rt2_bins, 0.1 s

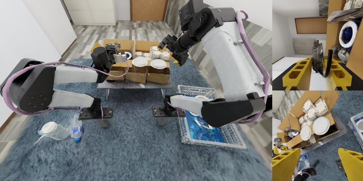R 189 -194 534, 60 11 -79, -43 -79 -44, 94. L 329 117 495, 98 -17 7, 7 -2 -100, 25. Camera -248 -3 799, 61 -3 -79, -3 -100 2

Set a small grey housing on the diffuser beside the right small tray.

0 130 138 131 129 128 126 0 126 127 128 132 126 122 255
